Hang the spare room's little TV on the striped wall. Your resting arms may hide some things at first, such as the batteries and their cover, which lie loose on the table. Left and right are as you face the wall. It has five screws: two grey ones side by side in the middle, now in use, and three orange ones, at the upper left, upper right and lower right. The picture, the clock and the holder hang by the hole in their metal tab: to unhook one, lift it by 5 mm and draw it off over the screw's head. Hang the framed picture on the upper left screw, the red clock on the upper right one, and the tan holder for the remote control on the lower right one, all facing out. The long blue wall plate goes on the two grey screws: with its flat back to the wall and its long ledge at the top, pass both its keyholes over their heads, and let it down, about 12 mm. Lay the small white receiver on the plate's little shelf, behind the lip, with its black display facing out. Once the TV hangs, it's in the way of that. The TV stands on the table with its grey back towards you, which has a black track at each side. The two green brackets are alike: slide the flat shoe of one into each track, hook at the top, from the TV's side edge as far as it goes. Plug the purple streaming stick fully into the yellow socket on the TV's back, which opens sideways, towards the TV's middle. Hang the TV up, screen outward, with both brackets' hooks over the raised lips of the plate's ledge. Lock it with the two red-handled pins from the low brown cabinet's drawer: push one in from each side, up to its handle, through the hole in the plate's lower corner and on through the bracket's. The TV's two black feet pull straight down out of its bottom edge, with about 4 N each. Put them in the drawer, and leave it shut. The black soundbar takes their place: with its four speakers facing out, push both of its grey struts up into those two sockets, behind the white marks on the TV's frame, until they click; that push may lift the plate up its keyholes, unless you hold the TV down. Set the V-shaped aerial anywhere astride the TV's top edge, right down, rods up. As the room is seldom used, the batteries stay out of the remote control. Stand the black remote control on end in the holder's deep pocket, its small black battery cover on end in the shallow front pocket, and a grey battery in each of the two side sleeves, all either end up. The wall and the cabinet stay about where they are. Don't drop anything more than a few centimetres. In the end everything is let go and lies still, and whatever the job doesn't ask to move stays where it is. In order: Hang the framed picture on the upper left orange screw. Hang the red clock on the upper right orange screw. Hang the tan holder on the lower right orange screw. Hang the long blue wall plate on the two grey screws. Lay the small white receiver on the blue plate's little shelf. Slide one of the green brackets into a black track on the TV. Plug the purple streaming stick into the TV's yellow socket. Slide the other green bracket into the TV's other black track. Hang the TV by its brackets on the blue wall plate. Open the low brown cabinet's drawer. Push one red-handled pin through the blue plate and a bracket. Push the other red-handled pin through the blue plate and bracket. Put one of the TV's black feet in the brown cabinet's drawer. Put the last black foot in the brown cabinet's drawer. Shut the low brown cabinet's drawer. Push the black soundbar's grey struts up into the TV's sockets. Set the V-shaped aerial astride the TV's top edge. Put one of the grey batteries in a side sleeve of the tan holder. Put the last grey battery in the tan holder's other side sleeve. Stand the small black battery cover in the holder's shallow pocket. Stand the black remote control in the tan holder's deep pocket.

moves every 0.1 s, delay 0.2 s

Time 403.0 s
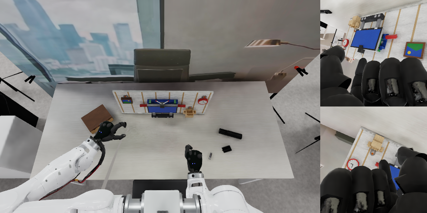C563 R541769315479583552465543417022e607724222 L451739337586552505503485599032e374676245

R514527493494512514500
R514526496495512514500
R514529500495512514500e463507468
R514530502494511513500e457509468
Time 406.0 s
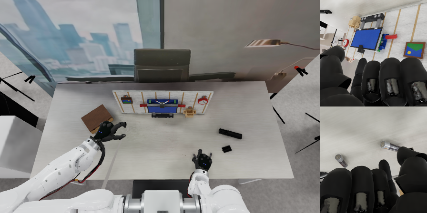C563 R554802317460577549423500437022e575735203 L451739337586552505503485599032e374676245

R499507500
R499507500
R499506499
R499505500
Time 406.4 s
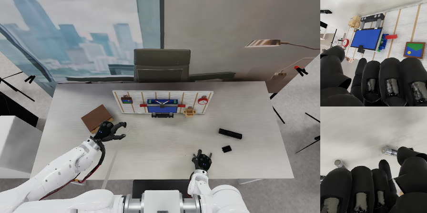C563 R554805317460577549423500437022e574735203 L451739337586552505503485599032e374676245

R499505500
R499504500
R500500500
hold
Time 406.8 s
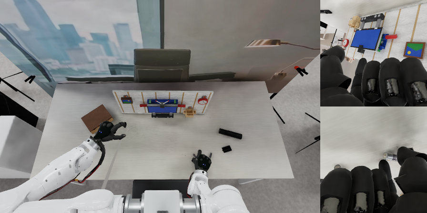C563 R554806317460577550423501437022e574736204 L451739337586552505503485599032e374676245

hold
hold
hold
R500500500500500500479
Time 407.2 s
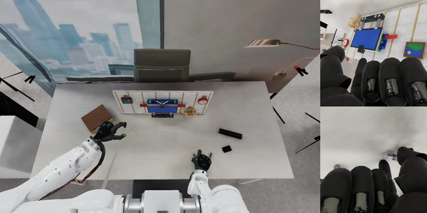C563 R554806317460577550423500437022e574736204 L451739337586552505503485599032e374676245

R500500500500500500479
hold
hold
hold
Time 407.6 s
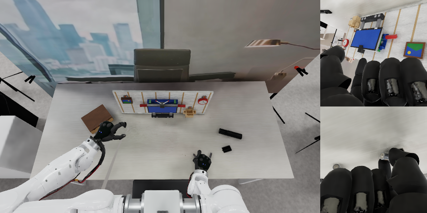C563 R554806317459577550423500436007e575735204 L451739337586552505503485599032e374676245

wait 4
R501489499
R501476499
R498469502502497498496
R497470503503495496496
R495477504503492493496
R493481505504490490496
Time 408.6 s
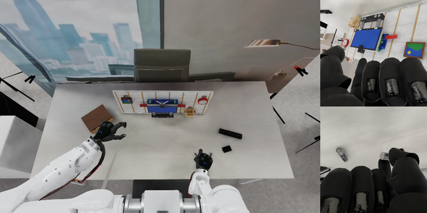C563 R555798317461578549424502435007e578733202 L451739337586552505503485599032e374676245

R493482506505488488496
R493481508505486488496
R494480508505486488496
R493479508505486488496e519493507
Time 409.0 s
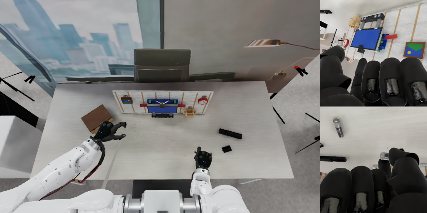C563 R553790319467581548437519424007e586731204 L451739337586552505503485599032e374676245

R492480507505486487496e518493507
R494480507505486487496
R493481507504486488496
R493480507505486488496
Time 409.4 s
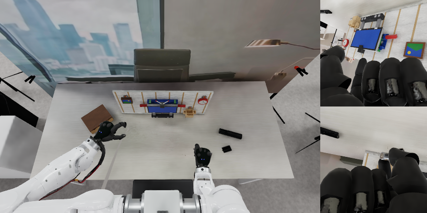C563 R552783322473584548455533417007e593728207 L451739337586552505503485599032e374676245

R492479507505485487496
R493480507505486487496
R494480509505486487496
R494482509505486487496
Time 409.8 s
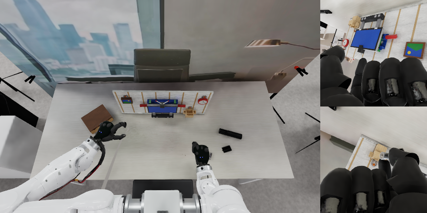C563 R550775325481585549482546413007e603723213 L451739337586552505503485599032e374676245

R494483511505486487496
R494485511505486487496
R494486513505486487496
R494489514505486487496
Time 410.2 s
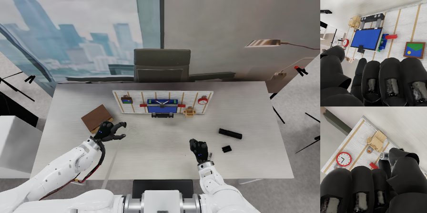C563 R548769328487585551508552415007e610719220 L451739337586552505503485599032e374676245

R495490517505486487496
R496493518505486486496
R496495519506486486496
R495497519505487487496
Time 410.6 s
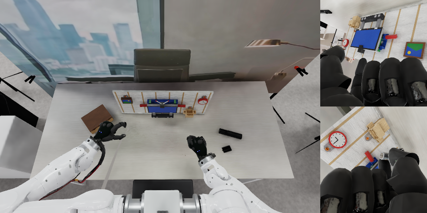C563 R546766334494584554534553422007e615717228 L451739337586552505503485599032e374676245

R495499521505487487496
R494500523505486487496
R495503524505487487496 L513506505500497499500
R496503525505488488496 L525513510501495498500
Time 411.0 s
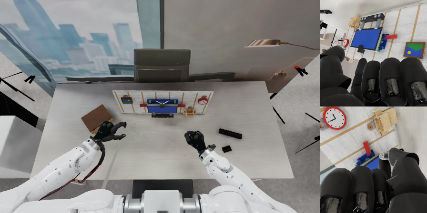C563 R544767342498581559558548435007e616717236 L451739337586552505503485599032e374678246

R497501516503492493496 L523510504500498497500
R497500514503493494496 L523510505500497497500
R495504514503492492496 L527514509501495497500
R496504517503492492496 L534516508500495496500
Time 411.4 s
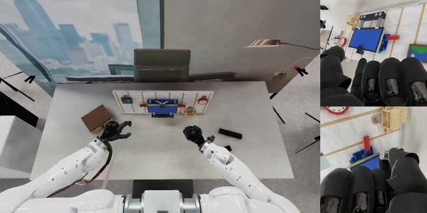C563 R544768349501578563571544445007e616720242 L458743341586550510498484599032e375685249

R495504517503491492496 L533516510500495496500
R496504518503491491496 L534516510500495496500
R495503518503491492496 L533517510500494496500
R496501511502495496496 L521510505500497497500
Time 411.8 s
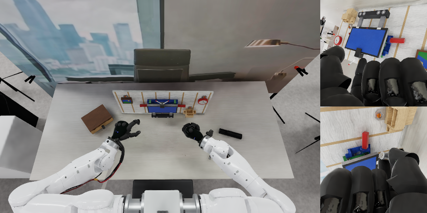C563 R542771356503575566584535457007e614722248 L471750346587546519488482598032e378701255

R497502511502495495496 L521510505500497497500
R495505513502492492496 L526514510501495497500
R495504517503491492496 L533517510501495496500
R496501511502495495496 L521511506500497498500
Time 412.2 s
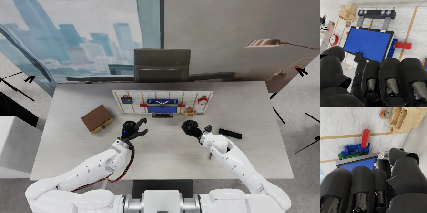C563 R542772361504572569590527466007e613724254 L481754349587542525481482596032e384714259

R497502510501495495496 L521511506500497498500e520526502
R496504513502492493496 L526514510501495498500e528533503
R496504517503491492496 L532517510500494496500
R496501511502495495496 L520509506500496497500
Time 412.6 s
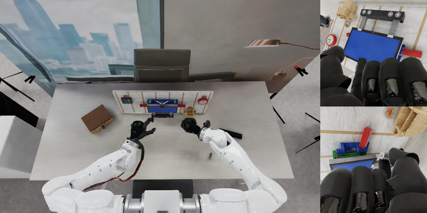C563 R541774366503569572595520476007e611725259 L491760353586540531475481595032e393725262

R496501511501495495496 L520511506500497497500
R495505512502492492496 L525514510501495497500
R495504516503492492496 L533517510500494497500
R496501510501495496497 L521511505500497498500
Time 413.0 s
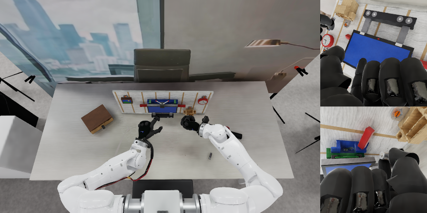C563 R540775370503567574598512484006e609726265 L498763356586536536468481593032e402734264

R496501511501496497497 L520510505500497498500
R497504512501495496497 L520512508500496498500e530516499
R496503512501496496497 L523511506500497498500e532516498
R496501511501497497497 L517510506500496498500
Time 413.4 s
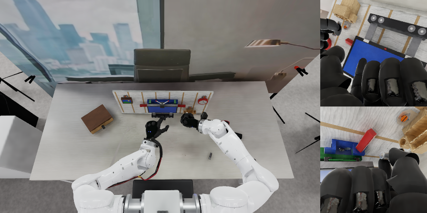C563 R539777376502565576600505493006e606726271 L509768360585533542462481591032e415742266

R496501506501497498497 L511506505500497498500
R497502507 L509505504
R498503508 L507504504500498499500
R498502508 L508503503
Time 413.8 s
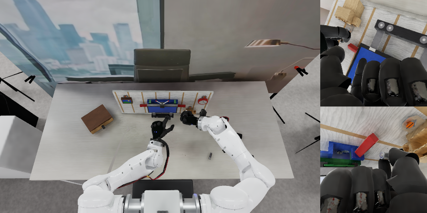C563 R539777379502563577600502496006e604726274 L514771362584531545459482589032e423746266

R497502507 L507503503
R497502506 L506503503500499500500
R497502506500499499497 L506502503501499499500
R498502507 L506502503
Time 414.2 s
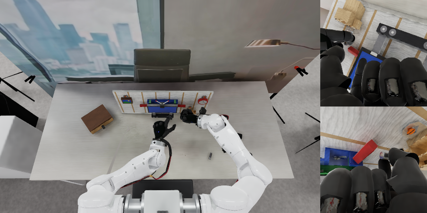C563 R539778382502563577600501496006e602726277 L517773363583530546457483589032e427747267

R497501505 L505502502500499500500
R497501501 L502500501
R497501499
R498501499
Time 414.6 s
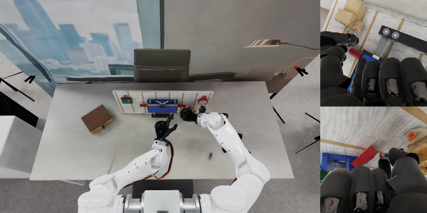C563 R539778385503563578600501496006e601727279 L519774363583530548456483588032e430747267

R498501499
R498501499
R498500499
hold
hold
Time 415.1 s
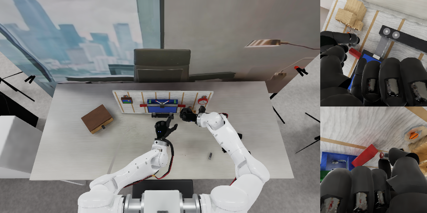C563 R539779385502563577600501497006e600727279 L519774363583530548456483588032e430747267

R500502499499499498497
R500503498498499495497
R500502499499500497497
R500500500
R501504500
R501507500
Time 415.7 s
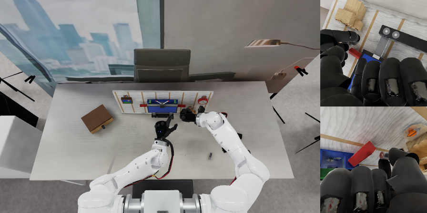C563 R539779384504564577600497498006e600726280 L519774364583530548455483588032e430747267

R501508500
R501508500
R501506499
R500503499
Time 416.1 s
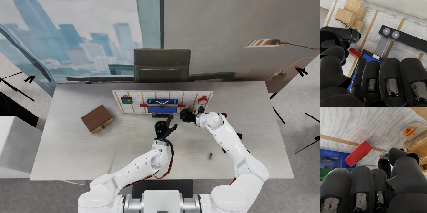C563 R539781384504564577600497498006e600727280 L519774364583530548455483588032e430747267

hold
hold
R501504500
R501507500
R501509500
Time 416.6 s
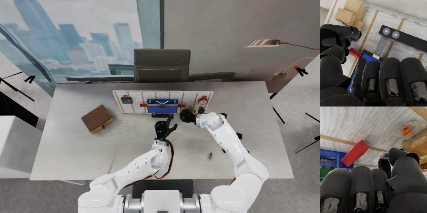C563 R539782384504564577600497497006e599727280 L519774364583530548455483588032e430747267

R500508499
R500505499
R501503500
hold
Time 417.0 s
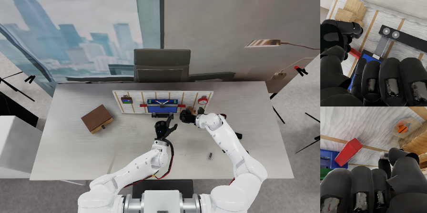C563 R539785384504564577600497497006e599728280 L519774364583530548455483588032e430747267

hold
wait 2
R500500500500500500517
R500500500500500500517
R500500500500500500510
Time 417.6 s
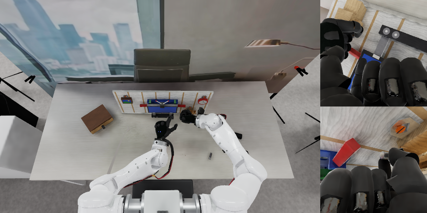C563 R539785384504564577600497497008e598728280 L519774364583530548455483588032e430747267

hold
hold
hold
hold
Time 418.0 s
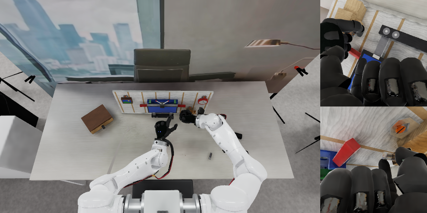C563 R539785384504564577600497497018e599728280 L519774364583530548455483588032e430747267

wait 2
R499495495
R499491490
R500485485
R501482483
R501488489
R502496496
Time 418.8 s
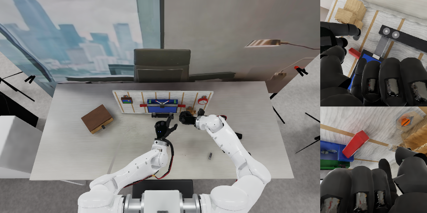C563 R538781380504564576600497497018e602727277 L519774364583530548455483588032e430747267

hold
hold
R501498501
hold
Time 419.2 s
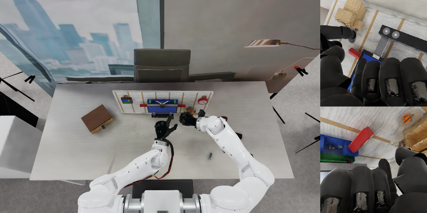C563 R538779378504564577600497498018e604726275 L519774364583530548455483588032e430747267

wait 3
R504502494497501500500
R507504489493502501500
R512507482488503502500
R515508478485503503500
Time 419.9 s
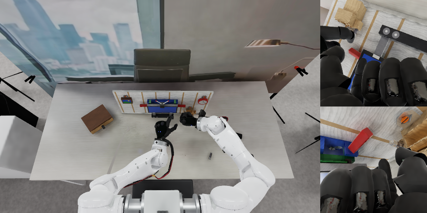C563 R540780376505568573600497496018e605725274 L519774364583530548455483588032e430747267

R518508475484503503500
R519509474484503503500
R519510474484504503500
R519510474483504503500
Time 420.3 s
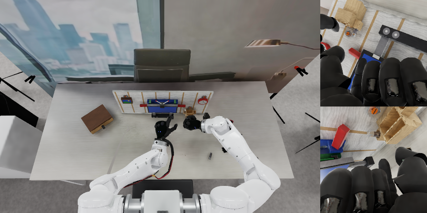C563 R545782367504582558600501492018e608723271 L519774364583530548455483588032e430747267

R519509474483504504500
R521510475483504503500
R521511474483504503500
R520510474483504503500
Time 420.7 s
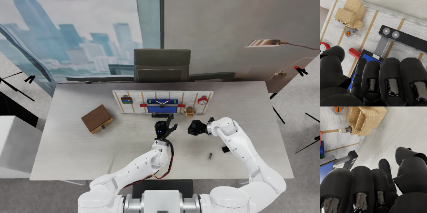C563 R553786355501595532599504485018e612720268 L519774364583530548455483588032e430747267

R521511474483504503500
R521511475483504503500
R520512474483504503500
R519511473483504503500
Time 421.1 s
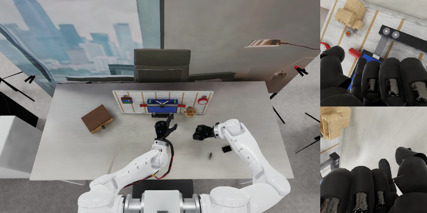C563 R560790345497600508598505479018e614718266 L519774364583530548455483588032e430747267

R520511473482504503500
R520511473482504503500
R519511475483505503500
R518510478485504503500
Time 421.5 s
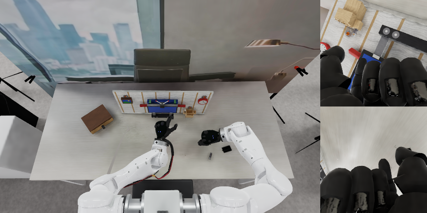C563 R567793335493599486596504473018e615717266 L519774364583530548455483588032e430747267

R513507485490503502500e502493506
R510505489492502501500e502492507
R512505489492501500500
R510504490493502501500
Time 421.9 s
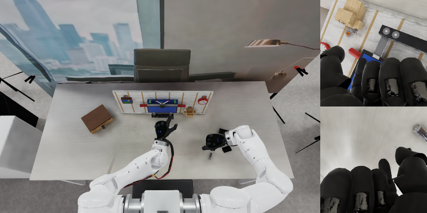C563 R572796326487593467595502468018e615716267 L519774364583530548455483588032e430747267

R507504491494502501500
R504503494496501501500
R503503495496501501500e501494507
R503502495496501501500e501493508
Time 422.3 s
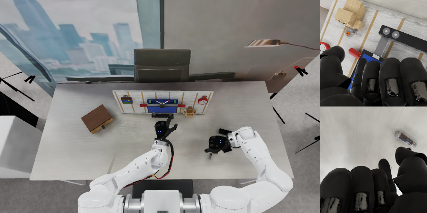C563 R576798322485590460594500465018e615715268 L519774364583530548455483588032e430747267

R508503495497500499500
R506501496497501500500
R505502495496501501500
R503502497
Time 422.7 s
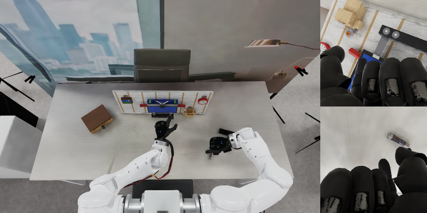C563 R577798320483588455593500464018e615713270 L519774364583530548455483588032e430747267

R501502499e500496504
Re501496503
R503501500
R501500501
